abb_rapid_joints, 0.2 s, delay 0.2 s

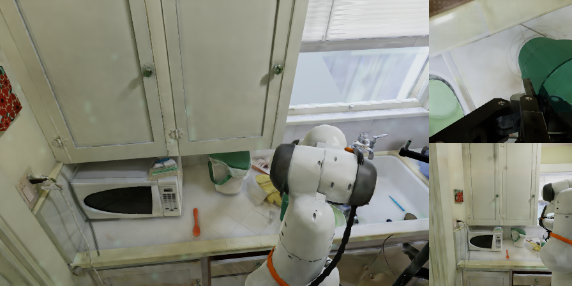R joints -23 1 -39 -140 9 139 -16, 230 -407 147, 4 7 -100, 80 60 7, 5. Camera -132 365 1077, 62 -49 -61, -62 -78 0
MoveAbsJ [-22.8,1.1,-38.9,-140.1,9.4,138.6,-16.1], vmax, fine, tool0;
g_MoveTo 5.1;

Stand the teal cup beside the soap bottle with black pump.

MoveAbsJ [-23.0,5.0,-38.8,-139.6,13.1,142.2,-20.1], vmax, fine, tool0;
g_MoveTo 0.1;
